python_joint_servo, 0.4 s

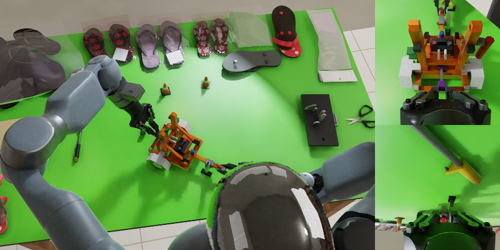R joints -156 -35 58 117 -122 -27 -26, 350 -80 43, 55 68 -49, -78 63 0, 18. L joints -29 -60 87 -61 -37 -19 71, 498 106 69, -30 -40 -87, -79 62 -1, 14. Camera -38 104 1206, 43 -8 -90, -18 -98 0
right.servo_j([-2.720, -0.603, 1.014, 2.047, -2.127, -0.467, -0.452])
right.gripper.move(0.018)
left.servo_j([-0.504, -1.054, 1.514, -1.063, -0.646, -0.333, 1.240])
left.gripper.move(0.014)

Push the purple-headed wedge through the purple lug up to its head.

right.servo_j([-2.721, -0.603, 1.012, 2.047, -2.126, -0.465, -0.452])
right.gripper.move(0.000)
left.servo_j([-0.531, -1.061, 1.565, -1.083, -0.674, -0.335, 1.211])
left.gripper.move(0.000)
